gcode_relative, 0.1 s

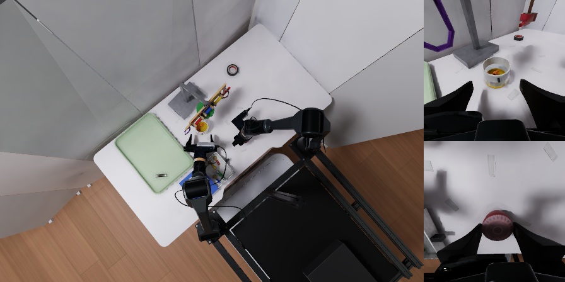R 222 -107 42, 0 1 -100, -1 -100 -1, 63. L 361 61 47, 69 -60 -40, -66 -75 0, 95. Camera 179 144 1284, 10 -9 -99, -65 -76 0

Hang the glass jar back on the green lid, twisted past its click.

T1 G91 G1 X0.0 Y0.0 Z0.0 A-0.2 B0.0 C0.1 S27.8
T2 G91 G1 X1.2 Y-1.5 Z-0.5 A-0.2 B-0.2 C-0.2 S95.1
